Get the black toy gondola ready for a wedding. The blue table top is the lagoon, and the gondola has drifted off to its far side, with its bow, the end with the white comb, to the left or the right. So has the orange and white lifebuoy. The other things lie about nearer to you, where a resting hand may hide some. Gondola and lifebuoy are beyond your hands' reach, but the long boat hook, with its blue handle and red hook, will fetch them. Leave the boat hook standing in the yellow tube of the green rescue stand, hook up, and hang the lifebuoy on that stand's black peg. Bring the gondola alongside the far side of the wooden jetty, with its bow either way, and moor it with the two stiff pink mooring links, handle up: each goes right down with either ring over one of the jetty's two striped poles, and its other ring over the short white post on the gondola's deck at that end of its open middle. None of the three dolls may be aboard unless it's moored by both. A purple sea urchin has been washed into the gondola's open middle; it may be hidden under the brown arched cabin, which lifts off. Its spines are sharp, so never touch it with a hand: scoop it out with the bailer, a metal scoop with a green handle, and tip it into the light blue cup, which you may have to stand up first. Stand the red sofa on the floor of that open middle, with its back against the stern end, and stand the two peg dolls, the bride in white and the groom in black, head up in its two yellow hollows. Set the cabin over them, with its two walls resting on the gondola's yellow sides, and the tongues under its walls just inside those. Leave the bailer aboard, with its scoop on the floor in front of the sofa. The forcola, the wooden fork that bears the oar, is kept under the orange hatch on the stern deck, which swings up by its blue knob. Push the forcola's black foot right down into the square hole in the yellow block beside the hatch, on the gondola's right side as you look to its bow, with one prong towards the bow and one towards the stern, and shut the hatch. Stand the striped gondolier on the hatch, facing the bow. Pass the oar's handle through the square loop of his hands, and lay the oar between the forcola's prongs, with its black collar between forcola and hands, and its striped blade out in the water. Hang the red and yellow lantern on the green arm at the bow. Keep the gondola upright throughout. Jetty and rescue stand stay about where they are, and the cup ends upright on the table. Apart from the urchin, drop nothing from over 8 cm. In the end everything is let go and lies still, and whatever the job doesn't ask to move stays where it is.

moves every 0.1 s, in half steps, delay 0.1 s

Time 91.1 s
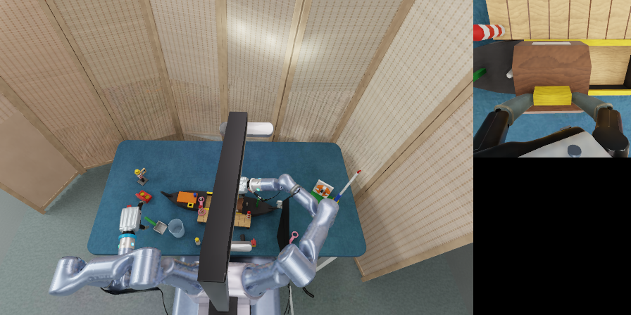C556 R500797392499600499401500512039e585730341 L397788364527585546482458589098e369721290

R498446506
R498480506
hold
hold
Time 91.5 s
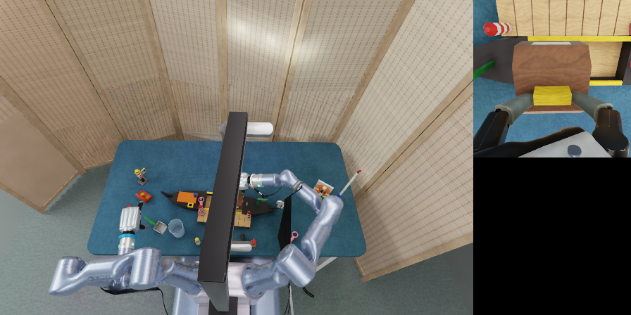C556 R500789393499600500401499512039e587724341 L397788364527585546482458589098e369721290

R519490522500512500490
R536482543500524500490
R545480554501526498490
R546488553501526498490
R548496554500528500490
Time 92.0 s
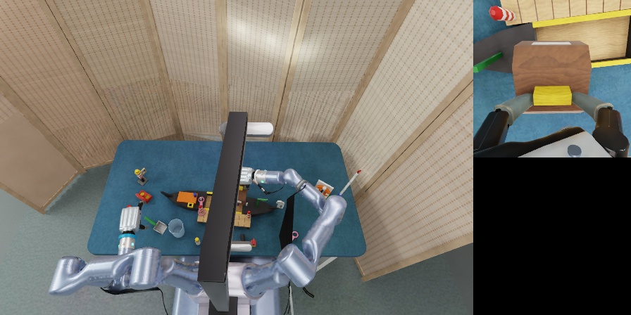C556 R506786400500600500403500526039e589722340 L397788364527585546482458589098e369721290

R544500549500526500490
R543512548500526500490
R541524549500526500490
R539528543500522500490
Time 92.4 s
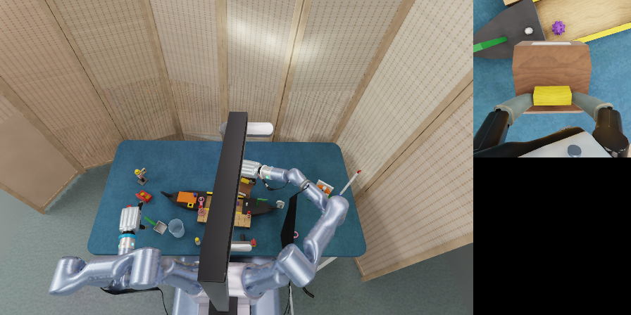C556 R515787411500600500410500543039e590721339 L397788364527585546482458589098e369721290

R532536536500520500490
R530546537500520500490
R535552538500522500490
R520532523500514500490
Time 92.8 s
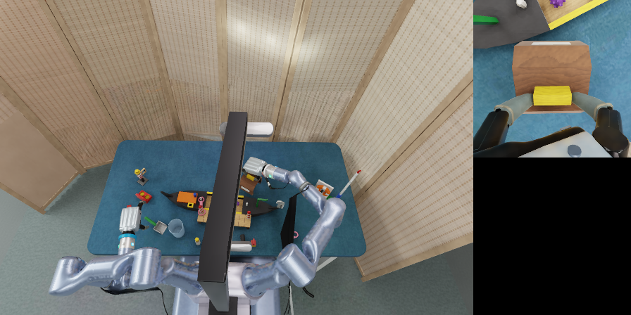C556 R522795419500600500417500556039e589726339 L397788364527585546482458589098e369721290

R513528516500510500490
R510532517500508500490
R513534516499508502490
R510526514499508502490
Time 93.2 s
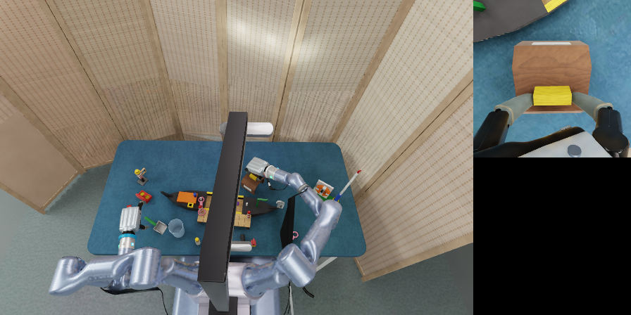C556 R526802423501600501421500562039e587731339 L397788364527585546482458589098e369721290

R506520509499506502490
R504516508
R502512504
R497512501
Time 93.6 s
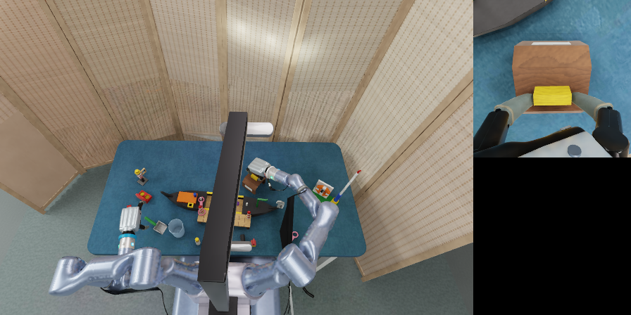C556 R528806425500600500423500564039e585735339 L397788364527585546482458589098e369721290

R496512499
R497514501
R500514500
R498508499
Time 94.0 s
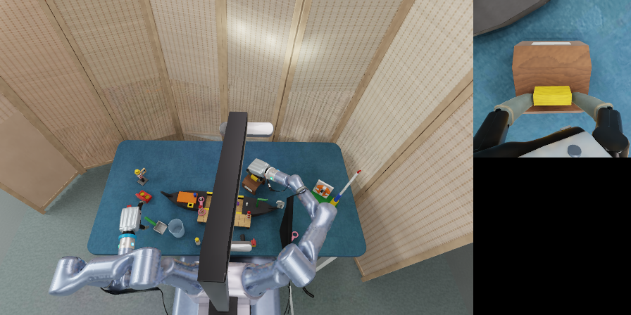C556 R527808425500600500423500564039e583737339 L397788364527585546482458589098e369721290

hold
hold
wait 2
R498502499500502500520
R498502499500502500520
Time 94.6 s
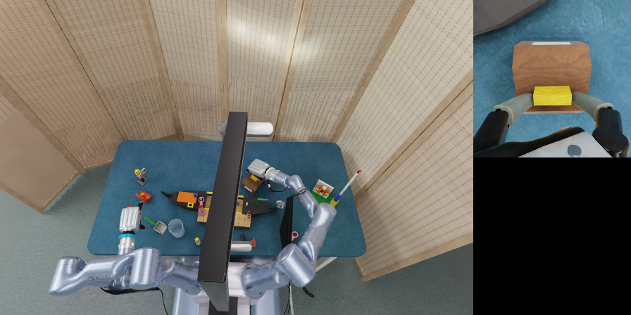C556 R527809425500600500424500565039e583738339 L397788364527585546482458589098e369721290

R501502498500500500517
R502500501500500500506
hold
hold
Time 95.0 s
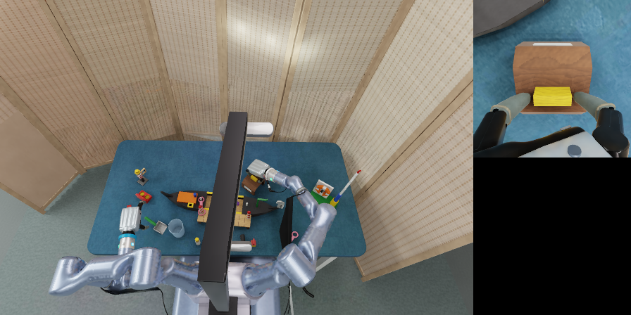C556 R527809425500600500424500565049e583737339 L397788364527585546482458589098e369721290

hold
R500480500
R500462500
R506440499
R511428495
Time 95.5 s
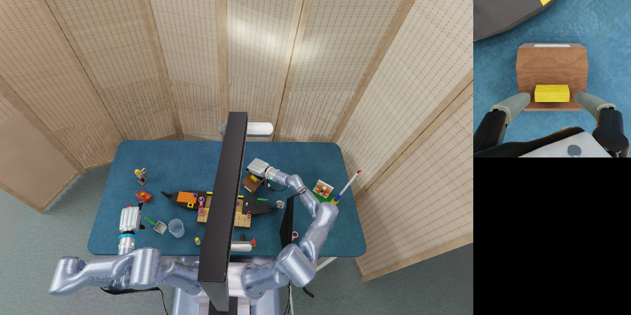C556 R526805424499600499424500565049e586734339 L397788364527585546482458589098e369721290

R523442472
R535464451
R539482442
R538482444501500498496
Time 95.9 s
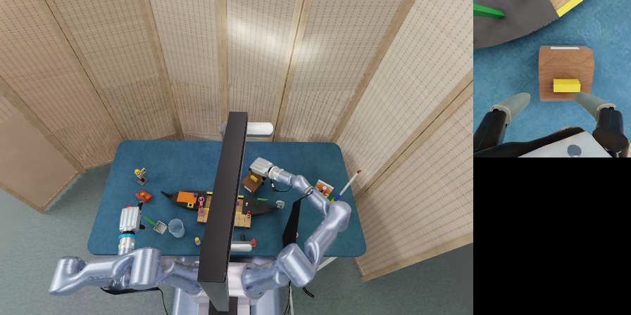C556 R530795417499600500424500564049e594724334 L397788364527585546482458589098e369721290

R537482441
R540484437
R538482439
R540482437
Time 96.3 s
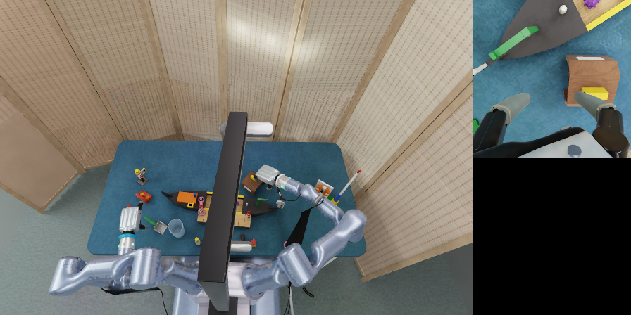C556 R536792404499600500423500564049e603719324 L397788364527585546482458589098e369721290

R538482439
R540484437500500500495
R538484436500500500495
R535486437
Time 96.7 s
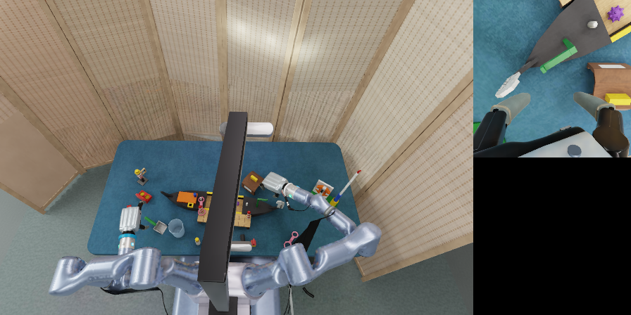C556 R543788392499600501423499564047e609716311 L397788364527585546482458589098e369721290

R537492438
R541502436
R537506445
R535516449498500499495
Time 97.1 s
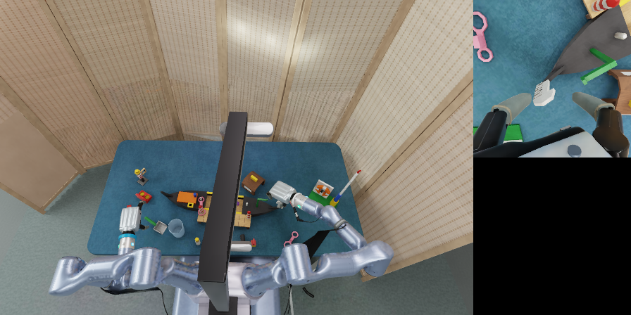C556 R550788379500600501423500564045e612716296 L397788364527585546482458589098e369721290

R539526449500498500495
R535528451e492538437
R535534458
R536542461
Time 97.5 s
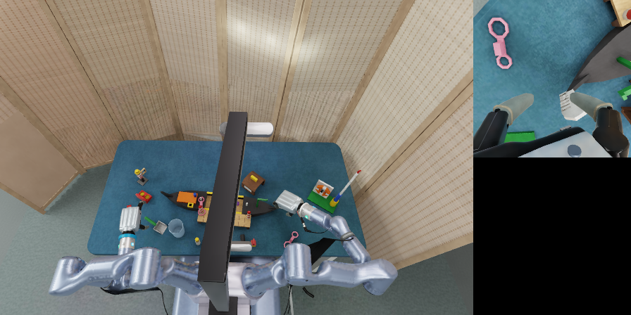C556 R558792370500600501422500563040e611721284 L397788364527585546482458589098e369721290

R539548459
R538548461
R538548461
R534544463
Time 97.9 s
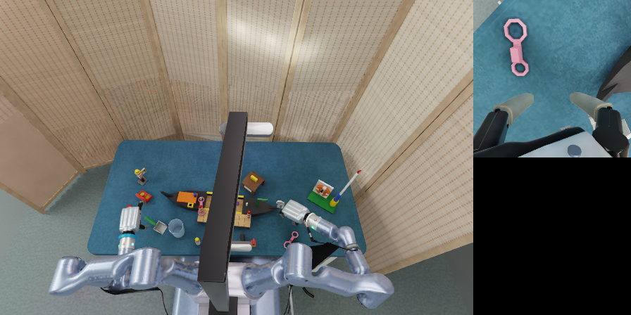C556 R566802362501600501422500563040e608729276 L397788364527585546482458589098e369721290

R521528476
R517522482
R517522482
R519522479
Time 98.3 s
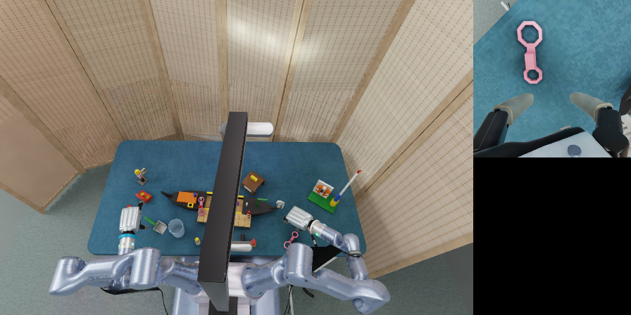C556 R570808357500600501422500563040e605733272 L397788364527585546482458589098e369721290

R513516485500498500500
R512514489
R510510492
R507508493
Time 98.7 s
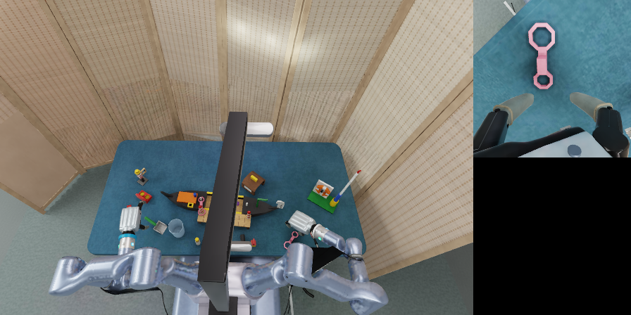C556 R573812354500600500422500562040e604735271 L397788364527585546482458589098e369721290

R507508493
R507510493
R507508493
R506504494
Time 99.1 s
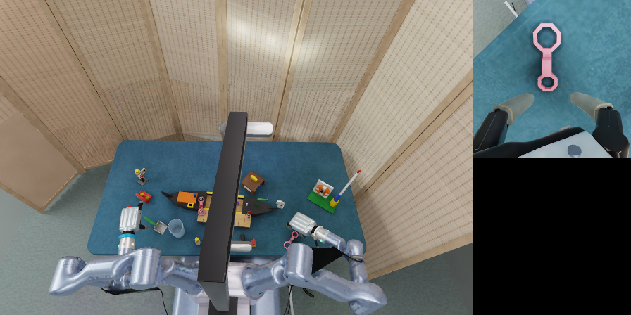C556 R575814353500600500422500562040e604736271 L397788364527585546482458589098e369721290

R504502498
hold
hold
hold
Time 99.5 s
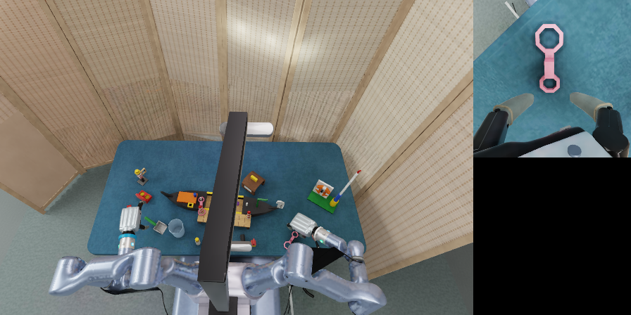C556 R575814352500600500422500562040e603737270 L397788364527585546482458589098e369721290

R492518483
R483538464
R485556468
R492560487
R496550499
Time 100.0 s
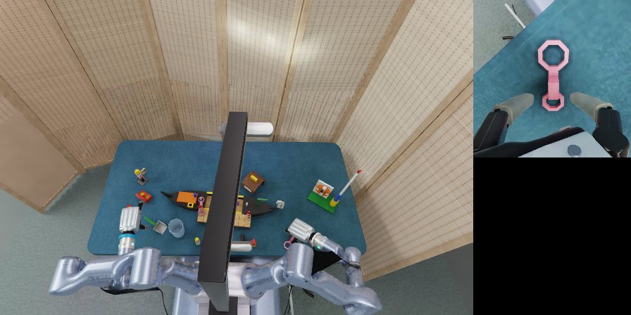C556 R574822348501600501422500562040e600740268 L397788364527585546482458589098e369721290

R493536500
R496518499499500502493
R498506499499500502493
hold
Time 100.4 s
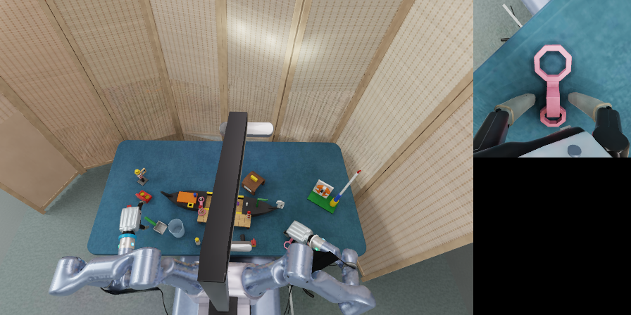C556 R573828348500600500422500563035e598745270 L397788364527585546482458589098e369721290

hold
hold
hold
R497500501500500500469
